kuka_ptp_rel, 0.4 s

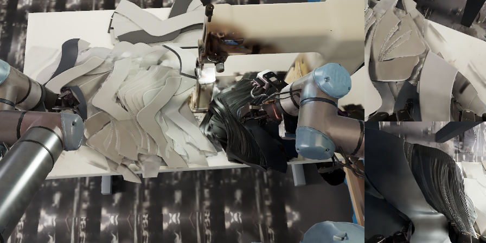R joints 74 -89 133 -133 -68 -13, 437 -185 88, 10 36 -93, 3 93 37, 57. L joints 84 -87 126 -137 -102 -32, 466 336 108, 11 -22 -97, -42 87 -24, 58. Camera 77 29 1011, 37 -2 -93, -4 -100 0

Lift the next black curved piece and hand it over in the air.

R: PTP_REL {A1 0.33, A2 -2.01, A3 0.02, A4 1.88, A5 0.09, A6 0.57}
R: GRIP(40.1)
L: PTP_REL {A1 -2.66, A2 -3.25, A3 1.38, A4 1.28, A5 1.72, A6 0.31}
L: GRIP(57.2)
